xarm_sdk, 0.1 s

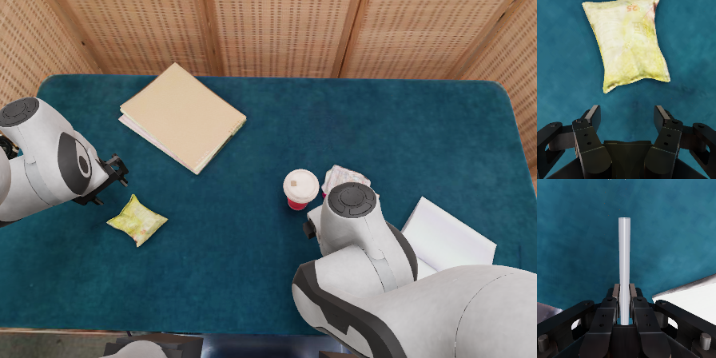R 250 -165 65, -20 -13 -97, 53 -85 1, 9. L 395 397 59, -5 -5 -100, -75 66 0, 60. Camera 143 -20 861, 37 4 -93, 10 -99 0
right.set_servo_cartesian([250.2, -165.4, 65.0, 179.7, 13.9, 31.8])
right.set_gripper_position(90)
left.set_servo_cartesian([395.2, 396.5, 59.3, 179.7, -3.8, -131.2])
left.set_gripper_position(602)

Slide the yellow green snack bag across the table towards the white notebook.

right.set_servo_cartesian([252.0, -165.3, 67.7, 179.4, 14.2, 31.5])
right.set_gripper_position(0)
left.set_gripper_position(600)
